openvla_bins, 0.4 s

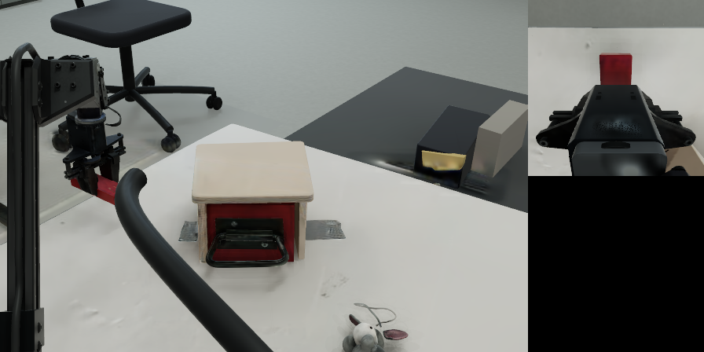R -229 7 885, -1 87 49, 60 -39 70, 29. Camera 512, 0 -87 -49

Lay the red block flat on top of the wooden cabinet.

181 94 94 127 127 127 0
